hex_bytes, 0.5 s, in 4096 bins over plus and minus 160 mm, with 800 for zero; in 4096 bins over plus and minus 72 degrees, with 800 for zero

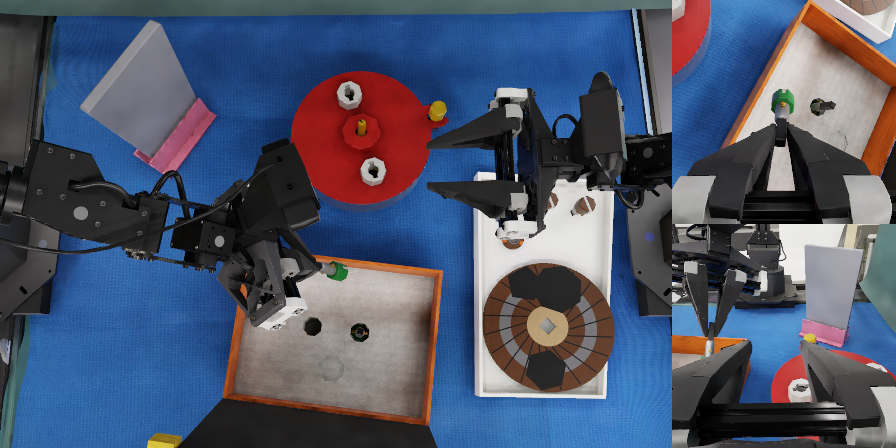R 95 592 192, -100 0 0, 0 0 100, 37. L -42 649 96, 60 80 -4, 34 -30 -89, 6. Camera 792, -2 98 21, 100 2 0

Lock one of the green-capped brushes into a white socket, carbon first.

81365EA058017FF8007198F37066DB71EADC99DFFF
